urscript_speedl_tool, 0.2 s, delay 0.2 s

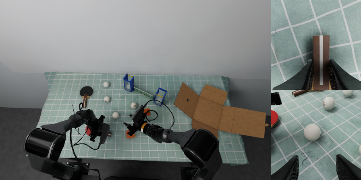R -37 838 281, -68 56 48, 58 1 81, 50. L -181 888 224, 27 96 -8, -32 1 -95, 22. Camera 911, 0 87 50, 100 0 0

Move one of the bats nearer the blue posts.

speedl(in_tool([0.000, 0.000, 0.000, 0.00, 0.00, 0.00]), a=5) # right
rq_move(127) # right
speedl(in_tool([-0.001, 0.002, 0.001, 0.00, 0.00, 0.00]), a=5) # left
rq_move(255) # left
